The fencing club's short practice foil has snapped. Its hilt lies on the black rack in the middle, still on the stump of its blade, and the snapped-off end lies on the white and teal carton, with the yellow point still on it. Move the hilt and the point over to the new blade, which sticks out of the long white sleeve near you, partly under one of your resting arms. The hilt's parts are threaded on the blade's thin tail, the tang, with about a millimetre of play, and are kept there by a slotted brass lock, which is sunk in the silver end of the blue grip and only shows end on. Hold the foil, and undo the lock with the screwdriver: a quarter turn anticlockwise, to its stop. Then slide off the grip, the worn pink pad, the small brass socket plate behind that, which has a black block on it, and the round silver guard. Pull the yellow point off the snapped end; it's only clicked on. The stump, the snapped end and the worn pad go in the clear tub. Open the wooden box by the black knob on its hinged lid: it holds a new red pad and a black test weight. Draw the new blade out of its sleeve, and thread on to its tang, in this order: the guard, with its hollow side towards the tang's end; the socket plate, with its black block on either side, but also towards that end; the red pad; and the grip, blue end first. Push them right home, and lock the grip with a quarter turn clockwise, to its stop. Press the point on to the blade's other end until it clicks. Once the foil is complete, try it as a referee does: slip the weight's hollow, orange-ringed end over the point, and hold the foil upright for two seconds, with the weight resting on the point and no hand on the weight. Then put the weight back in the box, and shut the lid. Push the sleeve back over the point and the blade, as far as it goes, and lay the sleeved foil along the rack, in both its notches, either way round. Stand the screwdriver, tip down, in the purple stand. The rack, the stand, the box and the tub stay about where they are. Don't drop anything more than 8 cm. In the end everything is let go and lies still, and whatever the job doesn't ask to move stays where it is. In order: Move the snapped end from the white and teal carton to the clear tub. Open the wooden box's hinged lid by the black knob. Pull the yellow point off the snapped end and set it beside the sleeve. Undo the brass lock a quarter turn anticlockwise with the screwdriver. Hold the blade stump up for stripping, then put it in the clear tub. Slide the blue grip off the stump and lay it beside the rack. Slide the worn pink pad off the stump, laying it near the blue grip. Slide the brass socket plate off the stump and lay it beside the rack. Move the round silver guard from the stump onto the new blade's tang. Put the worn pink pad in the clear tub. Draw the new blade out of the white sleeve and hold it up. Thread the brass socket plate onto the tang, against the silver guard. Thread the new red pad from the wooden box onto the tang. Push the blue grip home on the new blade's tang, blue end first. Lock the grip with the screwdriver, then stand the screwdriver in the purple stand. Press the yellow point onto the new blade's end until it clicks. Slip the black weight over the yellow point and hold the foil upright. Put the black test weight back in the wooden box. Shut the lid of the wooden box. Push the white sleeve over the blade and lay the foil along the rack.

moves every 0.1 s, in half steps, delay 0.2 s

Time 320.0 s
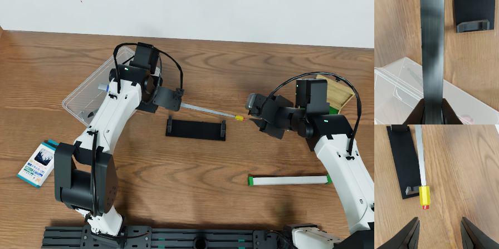C566 R555684337453573550538465586035 L479694356512594533477535409014

R579560518480558507500
R581560520480560507500
R583562518478560509500
R585560518480560509500
R585560516480560507500 L502498502
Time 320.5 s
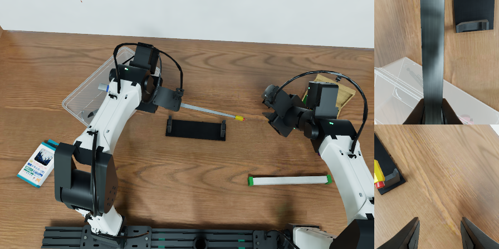C566 R567689343466573559565473571035 L479694356512594533477535409014

R585550520484562507500 L502498502
R585540526486562507500 L502498504
R587540526486562509500 L502498504
R589540526486562509500
R591534527490564506500
